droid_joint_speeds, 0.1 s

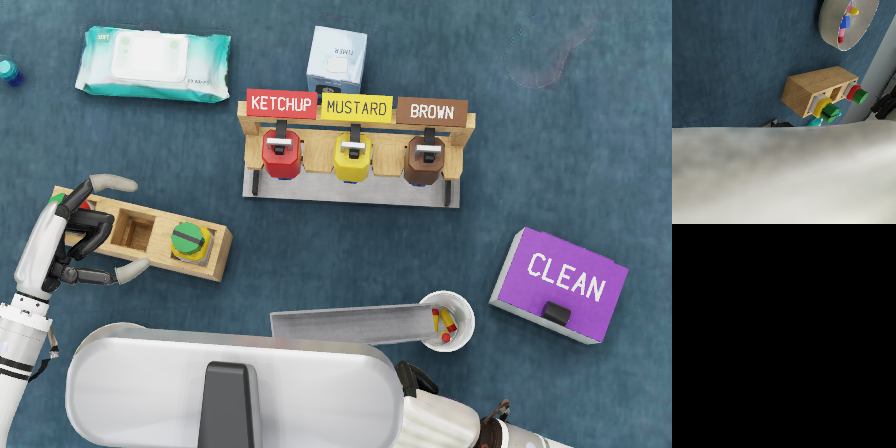R joints 31 -108 -12 -67 -129 95 -58, 212 -9 178, 39 66 -64, -12 73 68, 17, tips -16 98 114, -34 119 142, -32 81 87, -42 81 67, -56 83 55. L joints -12 -81 -7 -81 95 74 -59, 356 253 221, 22 -97 6, 97 22 11, 75, tips -2 81 134, 11 150 146, 18 80 84, 35 78 77, 50 82 63. Camera 205 21 1124, 18 1 -98, 5 -100 0

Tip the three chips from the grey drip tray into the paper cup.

[-0.08, -0.12, 0.00, 0.28, -0.04, 0.28, 0.21, 1.00, 0.000, 0.000, 0.000, 0.000, 0.000, 0.000, 0.000, 0.000, 0.000, 0.000, 0.000, 0.000, 0.000, 0.000, 0.000, 0.00, 0.00, 0.00, 0.00, 0.00, 0.00, 0.00, 0.21, 0.000, 0.000, 0.000, 0.000, 0.000, 0.000, 0.000, 0.000, 0.000, 0.000, 0.000, 0.000, 0.000, 0.000, 0.000]
